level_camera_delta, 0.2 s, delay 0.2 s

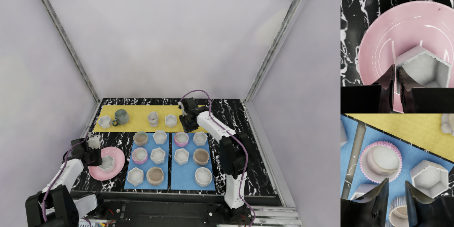R 87 773 527, -17 89 42, 92 0 38, 24. L -413 836 373, 1 83 56, 100 -1 -2, 4. Camera 885, -2 76 65, 100 2 0

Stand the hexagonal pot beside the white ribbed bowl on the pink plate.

R500500500500500500501 L500500503502500500496
